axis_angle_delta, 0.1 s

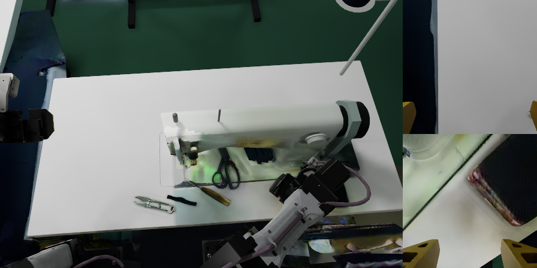R 139 -351 65, 27 -5 -96, -67 -73 -15, 49. L 276 259 309, 48 0 -88, -2 -100 0, 94. Camera -29 -103 885, 41 -3 -91, -7 -100 0

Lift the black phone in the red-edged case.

right position: -1.4 -4.3 0.6; rotation: 0.04 0.37 -0.93 14.9; gripper: 5.8
left position: 0.0 0.0 0.0; rotation: 0.17 -0.97 -0.18 0.1
